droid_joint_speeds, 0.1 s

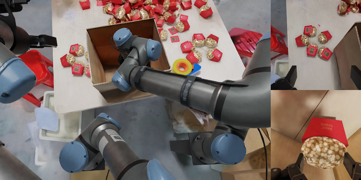R joints -35 -109 -103 -81 92 9, 367 1 93, -24 -30 -92, 71 -70 4, 67. L joints -45 -53 -110 -85 70 39, 372 363 435, 49 0 -87, 2 -100 1, 87. Camera 39 54 879, 33 0 -94, -5 -100 -1

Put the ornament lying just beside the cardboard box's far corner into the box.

[0.00, 0.00, 0.00, 0.00, 0.01, -0.01, 0.41, 0.00, 0.00, 0.00, 0.00, 0.00, 0.00, 0.01]
